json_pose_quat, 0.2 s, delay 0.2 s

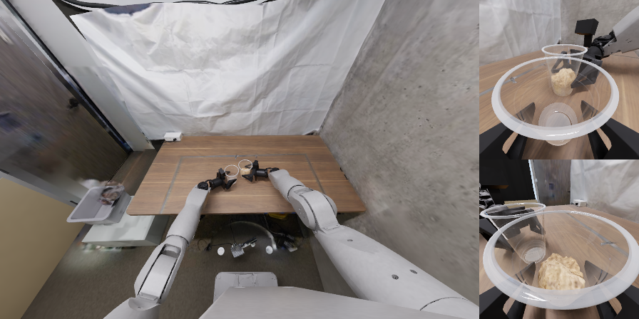R 723 19 52, 27 94 -22, 96 -28 -1, 80. L 675 110 59, 56 -80 -21, -82 -58 -1, 76. Base. Camera 158 61 825, 66 0 -75, 0 -100 1
{"right": {"position": [0.723, 0.019, 0.052], "rotation": [0.379, -0.625, -0.467, -0.498], "gripper": 0.080}, "left": {"position": [0.675, 0.110, 0.059], "rotation": [0.289, 0.688, -0.359, 0.560], "gripper": 0.076}, "base": [0.000, 0.000, 0.000]}

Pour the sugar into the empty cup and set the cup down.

{"right": {"position": [0.725, 0.019, 0.055], "rotation": [0.379, -0.624, -0.467, -0.499], "gripper": 0.075}, "left": {"rotation": [0.289, 0.689, -0.359, 0.560], "gripper": 0.074}}
